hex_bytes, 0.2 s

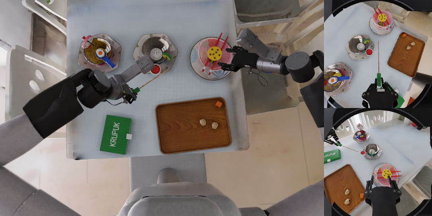R 230 810 312, -60 71 37, 53 0 85, 54. L -109 851 192, 27 95 17, 56 -1 -83, 15. Camera 1012, 0 99 15, 100 0 0

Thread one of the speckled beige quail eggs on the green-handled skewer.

8008008008008008003C085B73876C78B819957FFF
